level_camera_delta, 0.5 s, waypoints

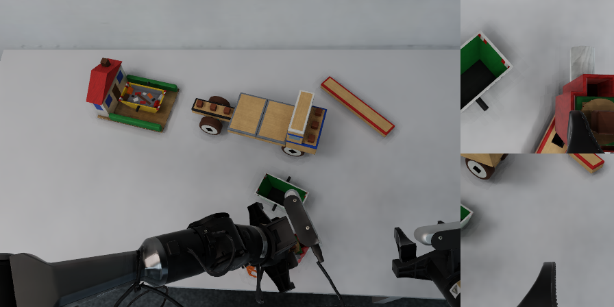R 272 682 163, -10 64 77, 99 -1 13, 64. L 62 725 150, 48 86 15, 32 -1 -95, 32. Camera 849, -5 91 41, 100 6 0

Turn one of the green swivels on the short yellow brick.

R500500500500500500501 L499501501499500500468
